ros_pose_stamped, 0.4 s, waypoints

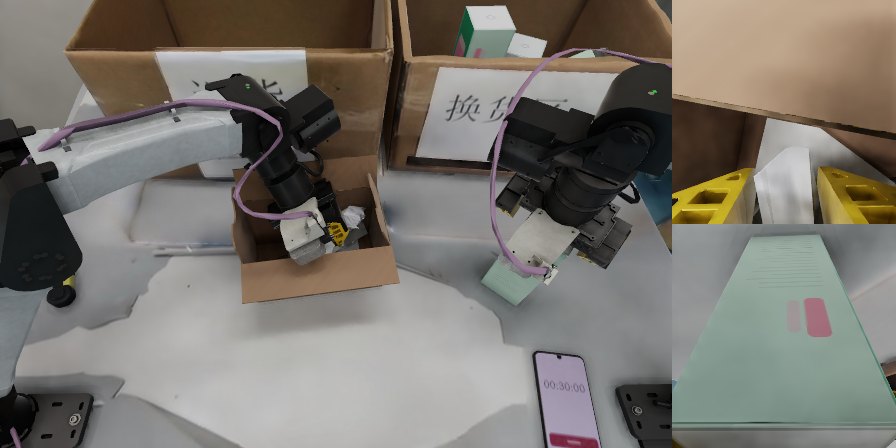R 211 -265 164, 19 -21 -96, 67 74 -3, 94. L 226 41 103, -38 -43 -82, -31 89 -33, 31. Camera -71 31 631, 53 -1 -85, -1 -100 0
right_pose: {position: {x: 0.2110, y: -0.2651, z: 0.1642}, orientation: {x: 0.353, y: 0.925, z: -0.064, w: 0.126}}
right_gripper: {position: 0.0935}
left_pose: {position: {x: 0.2263, y: 0.0414, z: 0.1032}, orientation: {x: 0.115, y: -0.947, z: 0.201, w: 0.224}}
left_gripper: {position: 0.0311}

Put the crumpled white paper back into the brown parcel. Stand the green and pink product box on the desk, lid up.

right_pose: {position: {x: 0.2134, y: -0.2614, z: 0.2085}, orientation: {x: 0.357, y: 0.924, z: -0.032, w: 0.138}}
right_gripper: {position: 0.0942}
left_pose: {position: {x: 0.2212, y: 0.0483, z: 0.1078}, orientation: {x: 0.119, y: -0.948, z: 0.188, w: 0.227}}
left_gripper: {position: 0.0440}
